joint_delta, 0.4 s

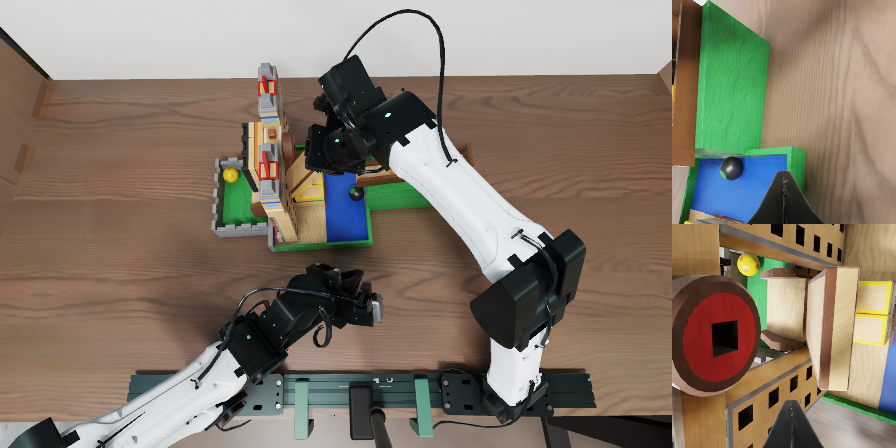R joints 35 119 115 -57 -20 37, 391 87 218, 19 55 -82, 9 -84 -54, 0. L joints -50 59 18 10 0 51, 207 10 142, 56 -65 -51, -74 -12 -67, 0. Camera 60 37 806, 34 2 -94, 0 -100 -2

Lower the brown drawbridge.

R508529491537505509500
